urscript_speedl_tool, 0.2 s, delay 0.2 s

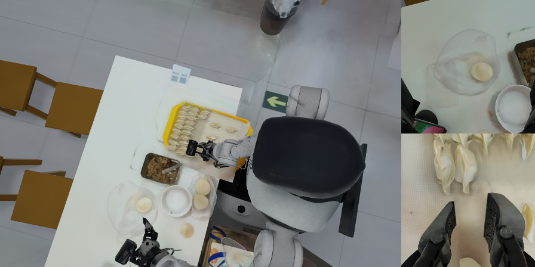R 15 1302 125, -48 87 13, 26 0 97, 30. L -233 1014 -207, -71 56 43, 51 -1 86, 120. Camera 1365, 1 99 16, 100 -1 0

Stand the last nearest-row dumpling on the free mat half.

speedl(in_tool([0.016, -0.004, 0.009, -0.06, -0.02, 0.10]), a=5) # right
rq_move(190) # right
speedl(in_tool([0.000, 0.000, 0.000, 0.00, 0.00, 0.00]), a=5) # left
rq_move(0) # left
